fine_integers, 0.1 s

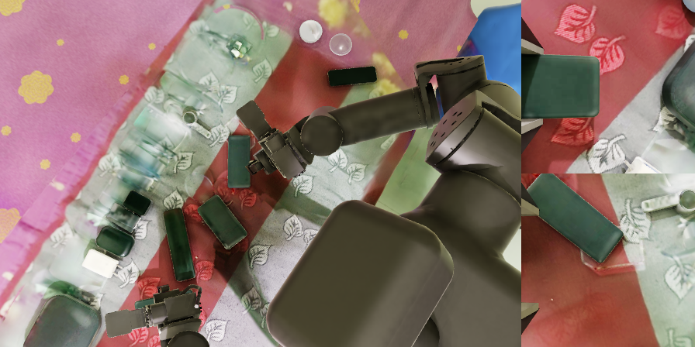R 298 -189 68, 25 -6 -97, -26 -97 0, 81. L 268 239 58, 17 20 -97, 76 -66 0, 60. Camera 155 28 1224, 11 -15 -98, -80 -60 0
29800,-18915,6828,30574,-4063,3962,8113,26849,23880,5756,-27393,-12493,-3631,6024

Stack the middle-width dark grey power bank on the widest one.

29798,-18914,6827,30584,-4055,3951,8166,27079,21663,5827,-28119,-11081,-3711,4644
